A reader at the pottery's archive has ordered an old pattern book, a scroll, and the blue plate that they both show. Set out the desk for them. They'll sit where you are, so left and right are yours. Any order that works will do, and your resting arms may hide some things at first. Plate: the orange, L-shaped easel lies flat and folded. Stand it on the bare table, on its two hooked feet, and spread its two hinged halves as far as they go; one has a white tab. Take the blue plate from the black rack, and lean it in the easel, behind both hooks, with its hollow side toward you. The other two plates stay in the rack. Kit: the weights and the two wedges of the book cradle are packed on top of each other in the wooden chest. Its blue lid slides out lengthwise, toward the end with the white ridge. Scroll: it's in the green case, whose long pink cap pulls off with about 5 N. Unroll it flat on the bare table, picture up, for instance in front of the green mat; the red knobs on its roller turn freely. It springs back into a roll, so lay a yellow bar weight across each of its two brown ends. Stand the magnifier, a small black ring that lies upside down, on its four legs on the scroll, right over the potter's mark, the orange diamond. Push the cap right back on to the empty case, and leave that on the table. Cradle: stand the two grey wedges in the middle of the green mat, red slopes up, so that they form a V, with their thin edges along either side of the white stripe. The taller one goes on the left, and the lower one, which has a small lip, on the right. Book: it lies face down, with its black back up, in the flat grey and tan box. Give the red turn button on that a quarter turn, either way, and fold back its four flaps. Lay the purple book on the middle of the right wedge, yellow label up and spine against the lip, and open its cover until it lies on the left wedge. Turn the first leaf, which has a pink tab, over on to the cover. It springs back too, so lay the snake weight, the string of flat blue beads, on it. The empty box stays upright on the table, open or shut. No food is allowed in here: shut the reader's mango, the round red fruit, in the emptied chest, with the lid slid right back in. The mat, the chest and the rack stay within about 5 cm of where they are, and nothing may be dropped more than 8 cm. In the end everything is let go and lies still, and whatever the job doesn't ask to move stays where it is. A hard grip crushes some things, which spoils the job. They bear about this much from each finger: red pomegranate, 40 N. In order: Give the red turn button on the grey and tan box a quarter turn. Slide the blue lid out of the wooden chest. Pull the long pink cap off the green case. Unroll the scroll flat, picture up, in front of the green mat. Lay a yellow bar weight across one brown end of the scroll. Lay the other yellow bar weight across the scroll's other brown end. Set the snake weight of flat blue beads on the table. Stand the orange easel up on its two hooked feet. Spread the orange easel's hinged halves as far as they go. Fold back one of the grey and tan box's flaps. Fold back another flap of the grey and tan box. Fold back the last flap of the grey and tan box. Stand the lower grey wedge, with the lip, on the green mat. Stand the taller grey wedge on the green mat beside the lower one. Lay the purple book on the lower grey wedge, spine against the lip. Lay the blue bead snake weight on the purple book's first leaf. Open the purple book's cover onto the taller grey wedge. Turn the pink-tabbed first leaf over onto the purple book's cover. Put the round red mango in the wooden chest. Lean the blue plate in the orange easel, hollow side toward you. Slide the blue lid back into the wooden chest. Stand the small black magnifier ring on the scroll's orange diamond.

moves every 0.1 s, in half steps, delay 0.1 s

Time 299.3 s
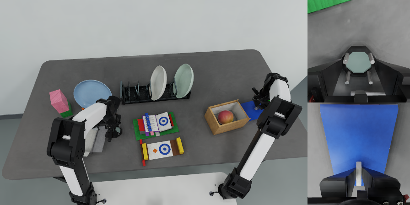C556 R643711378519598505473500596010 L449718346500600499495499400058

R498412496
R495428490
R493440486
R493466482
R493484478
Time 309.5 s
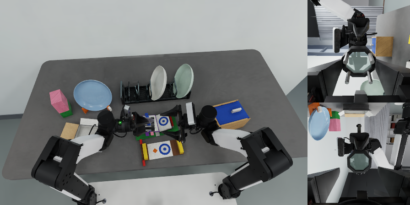C556 R506669333400500497503499400077 L499669332600500503500600500058

hold
hold
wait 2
R494500500
R490500499
R482500499502502498500
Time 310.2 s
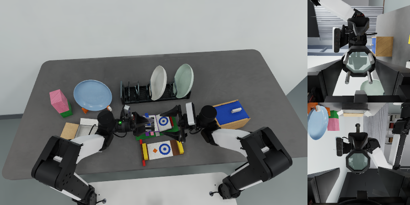C556 R505669332400500495505500400077 L499669332600500503500600500058

R476500501
R474502503
R476502505
R476502505
R476502503
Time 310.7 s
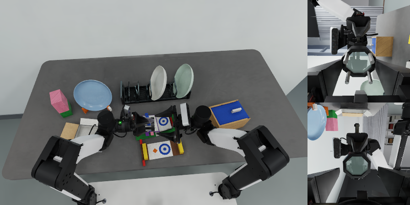C556 R500669331400501495505501400077 L499669332600500503500600500058

R482502501
R486500503
R492500504
R498502504
hold
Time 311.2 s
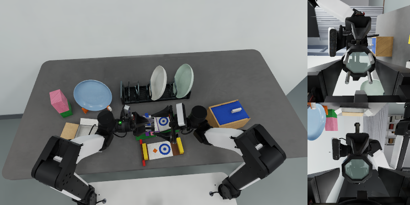C556 R496669331400501496504501400077 L499669332600500503500600500058

hold
R500502502500502500465
R500502502500502500465
R500500502500500500479
R500500500500500500486
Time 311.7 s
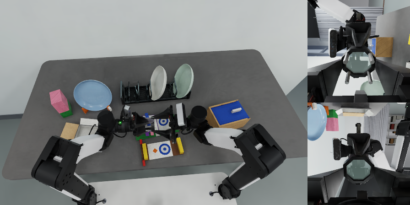C556 R496669332400501496504501400058 L499669331600500503500600500058

R500500500500500500485
R500500500500500500485
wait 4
L500500500500498500523
L500498500500498500523
L500500500500500500516
hold
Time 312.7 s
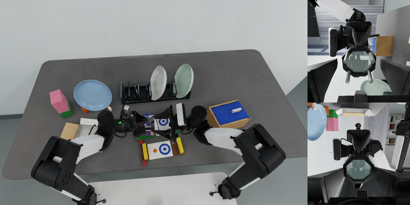C556 R496669332400501496504501400058 L499668332600499504501600500078

hold
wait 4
R504500500 L488500499
R510500501 L474500499
R516500501 L454502498502500502500
R520498499 L440502497504498504500
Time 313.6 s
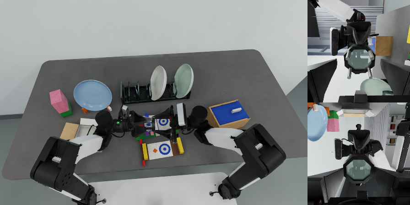C556 R497670332400501497503500400058 L495669332600500504500600500079

R524496499 L446508497507492512500
R524496499 L458512496513486521500
R518504495503498490490 L464518498515484527500
R513514491503498478490 L464520504516482529500
R505524488502496468490 L448524503522472537500
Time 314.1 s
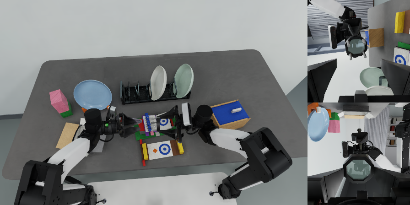C556 R502670332400505497503501400058 L484669331599512512487599509079

R501532490502496462490 L434524500529466548500
R499536488502498456490 L424520498535462556500
R499538484504496454490 L418516496535460558500
R499546480505496442490 L414512493535460558500
R499552480506496432490 L414512493535460560500
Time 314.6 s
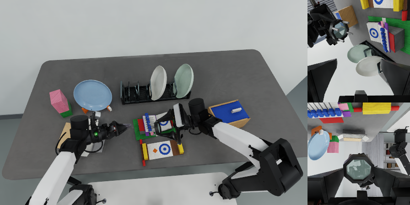C556 R502676330407537495506502400058 L469672330580539545447581524079

R501556478506494426490 L414514493533460560500
R505558476506494426490 L412512493533458558500
R507554478506496426490 L410510491533458558500
R507552480506496426490 L410506491533458558500
R507550480506498426490 L416504493531462552500
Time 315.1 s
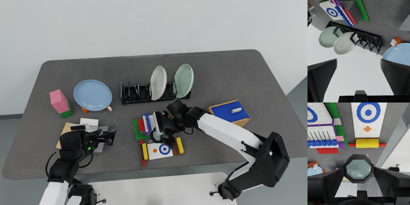C556 R501688325443582495512503401058 L449673328539549578411541519079

R509548480506498426490 L422502494527464548500
R511546481506498426490 L436498495524470539500
R511544483504500426490 L446494495522474533500
R509548486503502452490 L458494498517480525500
R507550488501504478490 L466494498513484519500
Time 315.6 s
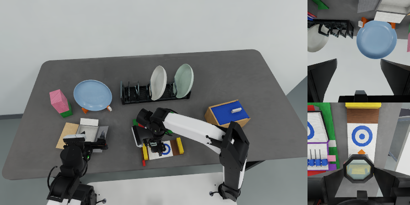C556 R500699321496600500518500402058 L435674326505539592400506502079

R502540494500504494490 L480494499510490509500
R492532498 L490496499506496502500
R494516500 L496496500
R498506500
hold
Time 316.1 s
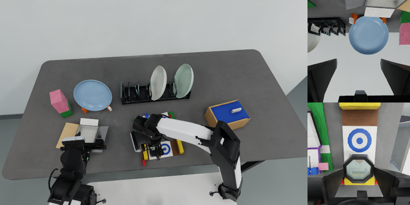C556 R500707320502600500517500401058 L432674326498535594400500498079

hold
hold
hold
hold
R500502498
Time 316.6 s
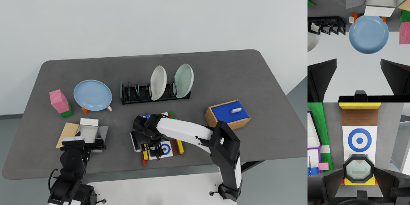C556 R500707320501600500516500401058 L432674326498534594400500498079

R498504500498498500490
R498508500
R498510498496498502490
R498512498
R498514500
